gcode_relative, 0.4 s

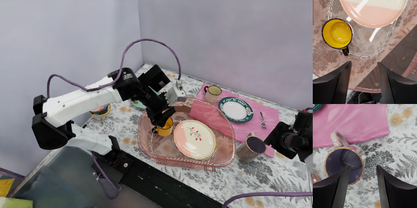R 327 -312 160, 63 -14 -76, -25 -97 -4, 44. L 182 135 225, 33 -46 -83, -73 -67 8, 45. Camera -123 4 726, 57 29 -77, 46 -89 1

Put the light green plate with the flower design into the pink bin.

T1 G91 G1 X0.0 Y0.0 Z0.0 A0.0 B0.0 C0.0 S44.5
T2 G91 G1 X-0.7 Y0.6 Z-0.2 A0.0 B0.0 C0.5 S45.9
